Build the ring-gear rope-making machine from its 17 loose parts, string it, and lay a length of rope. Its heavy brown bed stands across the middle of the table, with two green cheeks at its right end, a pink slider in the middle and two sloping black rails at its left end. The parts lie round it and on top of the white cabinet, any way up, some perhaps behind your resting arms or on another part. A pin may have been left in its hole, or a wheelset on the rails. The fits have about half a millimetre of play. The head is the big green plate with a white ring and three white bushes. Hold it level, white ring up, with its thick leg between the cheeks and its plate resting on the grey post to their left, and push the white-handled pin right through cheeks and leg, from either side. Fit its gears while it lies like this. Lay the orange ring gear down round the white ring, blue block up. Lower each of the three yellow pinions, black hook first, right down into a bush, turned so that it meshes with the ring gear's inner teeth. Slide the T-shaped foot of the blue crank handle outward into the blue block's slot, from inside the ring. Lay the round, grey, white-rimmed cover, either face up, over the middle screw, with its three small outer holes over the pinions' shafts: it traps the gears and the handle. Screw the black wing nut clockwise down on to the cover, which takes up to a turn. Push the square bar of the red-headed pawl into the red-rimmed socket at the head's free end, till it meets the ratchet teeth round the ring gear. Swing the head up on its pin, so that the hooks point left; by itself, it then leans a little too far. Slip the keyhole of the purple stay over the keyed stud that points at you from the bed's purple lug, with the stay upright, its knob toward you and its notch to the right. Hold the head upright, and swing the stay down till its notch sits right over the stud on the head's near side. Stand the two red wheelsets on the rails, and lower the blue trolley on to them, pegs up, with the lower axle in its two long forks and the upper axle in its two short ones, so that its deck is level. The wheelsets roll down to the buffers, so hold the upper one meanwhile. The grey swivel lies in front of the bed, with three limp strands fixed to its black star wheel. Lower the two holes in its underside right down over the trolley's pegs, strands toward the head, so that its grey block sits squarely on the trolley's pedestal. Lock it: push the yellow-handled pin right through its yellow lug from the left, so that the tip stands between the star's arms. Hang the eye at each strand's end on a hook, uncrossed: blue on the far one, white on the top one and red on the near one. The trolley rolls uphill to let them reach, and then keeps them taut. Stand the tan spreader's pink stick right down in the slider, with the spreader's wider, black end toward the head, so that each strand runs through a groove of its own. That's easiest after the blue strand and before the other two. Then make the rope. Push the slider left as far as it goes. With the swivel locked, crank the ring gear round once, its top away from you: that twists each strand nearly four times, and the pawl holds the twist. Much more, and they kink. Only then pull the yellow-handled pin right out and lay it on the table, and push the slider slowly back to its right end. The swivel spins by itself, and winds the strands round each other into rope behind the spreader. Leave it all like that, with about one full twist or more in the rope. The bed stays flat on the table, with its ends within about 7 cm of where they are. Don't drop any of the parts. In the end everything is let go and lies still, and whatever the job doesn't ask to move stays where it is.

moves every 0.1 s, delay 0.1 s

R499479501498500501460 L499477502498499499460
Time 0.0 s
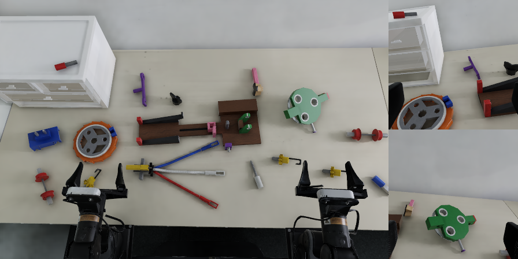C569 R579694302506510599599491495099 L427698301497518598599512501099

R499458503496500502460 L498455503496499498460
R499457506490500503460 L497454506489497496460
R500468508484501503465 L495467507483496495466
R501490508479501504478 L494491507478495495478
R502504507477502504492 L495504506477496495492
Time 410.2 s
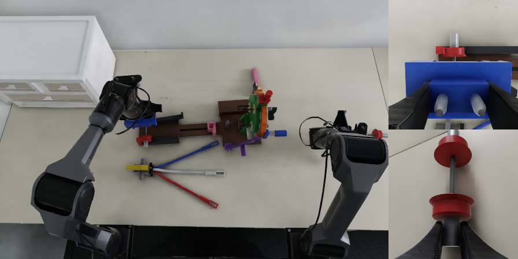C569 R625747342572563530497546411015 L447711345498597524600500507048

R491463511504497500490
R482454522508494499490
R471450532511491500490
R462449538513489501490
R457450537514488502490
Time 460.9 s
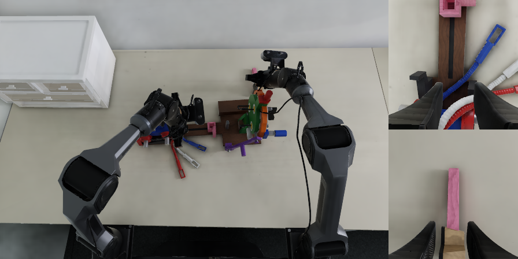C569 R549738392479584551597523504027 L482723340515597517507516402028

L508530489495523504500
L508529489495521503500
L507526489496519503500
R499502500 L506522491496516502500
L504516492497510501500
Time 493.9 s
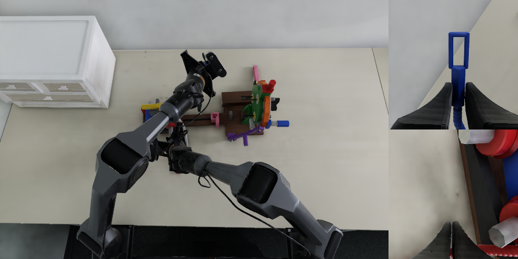C569 R471748336477582552517451585000 L497709389515558580556562445011

R516501511
R520501509
R516499506
R514496505
R513495505
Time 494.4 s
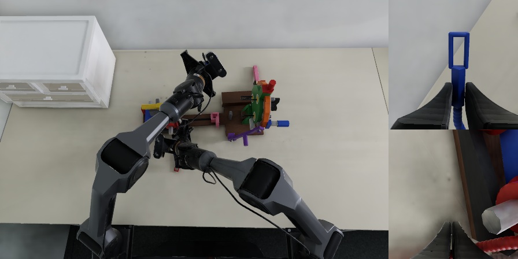C569 R475750339477582552517451585000 L497709389515558580556562445011

R514495504
R515495505
R515495505
R515495505
R513496504
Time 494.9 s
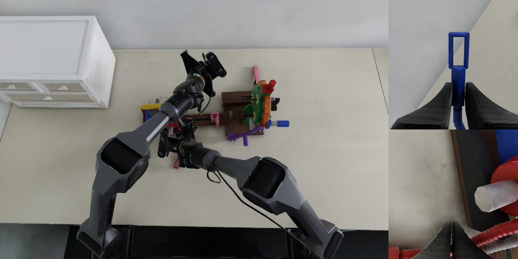C569 R478750339477582552517451585000 L497709389515558580556562445011

R510496504
R508496503
R507496503
R506496502
R506496502
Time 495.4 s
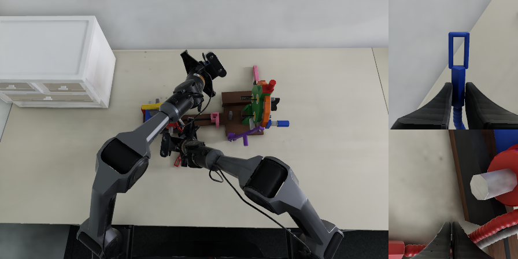C569 R480750340477582552517451585000 L497709389515558580556562445011

R505496502
R503498502
R502499501
hold
hold
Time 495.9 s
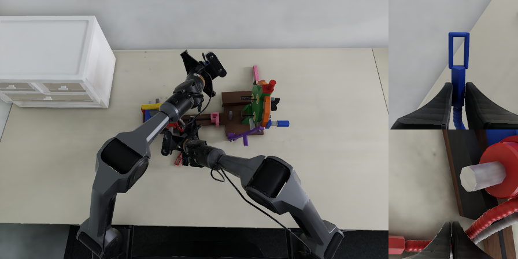C569 R481749340477582552518451585000 L497709389515558580556562445011

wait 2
R493496499
R486491497
R483485498
R483483498
R486483499
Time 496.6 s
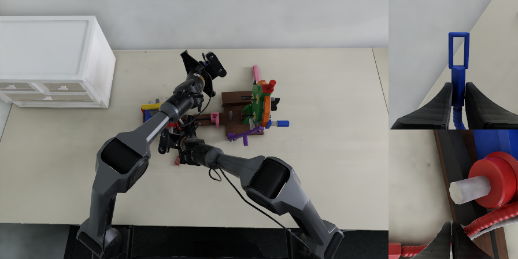C569 R479746341477582553519450585000 L497709389515558580556562445011

R489482501
R493484502
R496484504
R498485506
R500487508
